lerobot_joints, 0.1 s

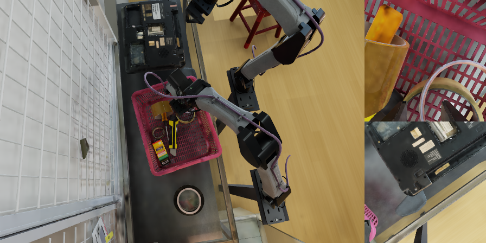R joints -50 73 89 -78 -7 -12, 193 -426 310, 39 -28 -88, -59 -81 -1, 90. L joints -57 129 103 -48 -6 3, 290 -176 61, 24 -16 -96, -84 -54 -12, 24. Camera 324 130 928, -4 -27 -96, -99 16 0
{"right_j1.pos": -49.8, "right_j2.pos": 73.2, "right_j3.pos": 89.4, "right_j4.pos": -78.3, "right_j5.pos": -6.6, "right_j6.pos": -11.7, "right_grip.pos": 100, "left_j1.pos": -56.9, "left_j2.pos": 129.4, "left_j3.pos": 103.1, "left_j4.pos": -48.3, "left_j5.pos": -6.4, "left_j6.pos": 2.5, "left_grip.pos": 27}

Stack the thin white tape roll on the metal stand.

{"right_j1.pos": -49.8, "right_j2.pos": 73.2, "right_j3.pos": 89.4, "right_j4.pos": -78.3, "right_j5.pos": -6.6, "right_j6.pos": -11.7, "right_grip.pos": 100, "left_j1.pos": -56.7, "left_j2.pos": 130.0, "left_j3.pos": 100.1, "left_j4.pos": -44.9, "left_j5.pos": -6.1, "left_j6.pos": 2.6, "left_grip.pos": 29}
